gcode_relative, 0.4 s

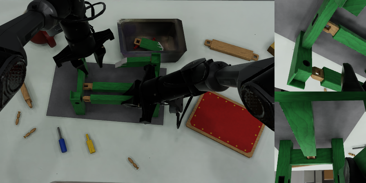R 333 54 87, 4 69 -72, -100 6 0, 15. L 401 144 141, -14 -15 -98, 51 -86 6, 31. Camera -23 23 955, 40 1 -92, 2 -100 0

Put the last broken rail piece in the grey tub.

T1 G91 G1 X0.0 Y0.0 Z0.0 A0.0 B0.0 C0.0 S0.0
T2 G91 G1 X11.4 Y-22.7 Z1.0 A-2.5 B2.2 C15.5 S27.7
